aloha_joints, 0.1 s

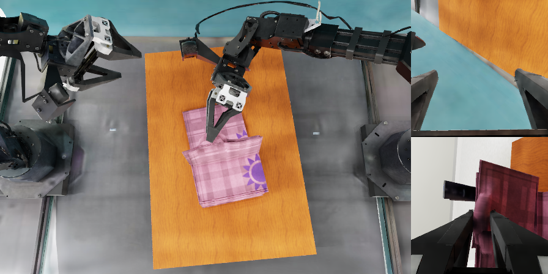R joints -24 21 -1 72 84 -32, 1 14 251, -86 39 -33, 39 8 -92, 12. L joints 34 -36 36 -22 49 119, 128 177 286, 14 -70 -70, -18 68 -71, 69. Camera -159 15 811, 27 2 -96, 1 -100 -2
[0.594, -0.627, 0.631, -0.383, 0.853, 2.079, 0.99, -0.419, 0.372, -0.022, 1.264, 1.460, -0.564, 0.17]

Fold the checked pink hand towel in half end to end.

[0.594, -0.627, 0.631, -0.383, 0.853, 2.079, 1.00, -0.473, 0.423, -0.078, 1.221, 1.482, -0.593, 0.00]
